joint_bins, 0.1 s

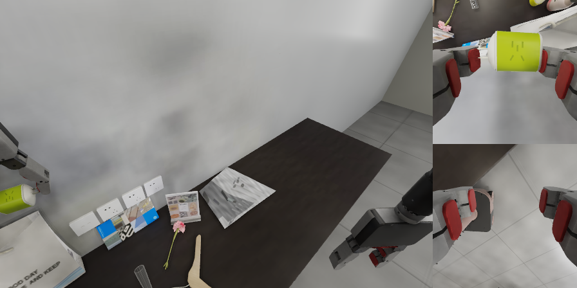R joints -63 67 -124 125 42 -127 -128, 344 -420 268, 3 0 -100, 2 -100 0, 106. L joints -160 -77 104 -90 -30 147 132, 422 522 482, 14 5 -99, -42 91 -2, 81. Torso joints 240. Base. Camera 73 0 936, 79 0 -62, 0 -100 0

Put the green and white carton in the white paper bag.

128 128 128 128 128 128 128 255 129 130 128 129 127 127 128 191 128 128 128 128
